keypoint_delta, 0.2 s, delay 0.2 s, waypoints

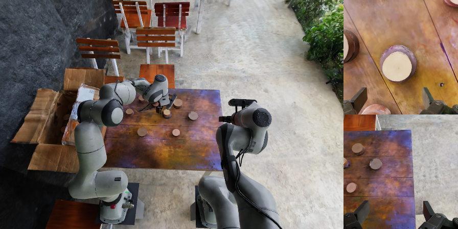R 329 892 487, 2 89 46, 100 -1 -4, 88. L -51 1218 759, 0 100 0, -44 0 -90, 88. Camera 1277, 1 86 50, 100 -1 0

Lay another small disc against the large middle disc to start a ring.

L500501497502498502498500494
